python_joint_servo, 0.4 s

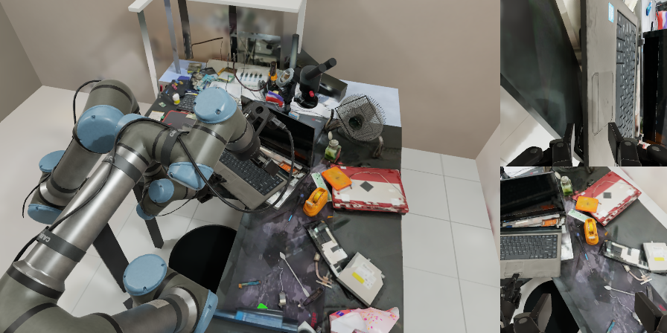R joints -72 -53 -111 -79 83 15, 371 -339 428, 48 1 -88, 1 -100 0, 88. L joints -128 -129 -134 41 120 -115, 438 -55 36, 82 3 -57, 57 1 82, 40. Camera -89 -786 1112, 46 50 -73, 73 -68 0
right.servo_j([-1.259, -0.933, -1.943, -1.372, 1.446, 0.269])
right.gripper.move(0.088)
left.servo_j([-2.227, -2.254, -2.342, 0.722, 2.093, -2.011])
left.gripper.move(0.040)

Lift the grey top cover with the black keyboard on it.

left.servo_j([-2.184, -2.285, -2.293, 0.719, 2.060, -1.978])
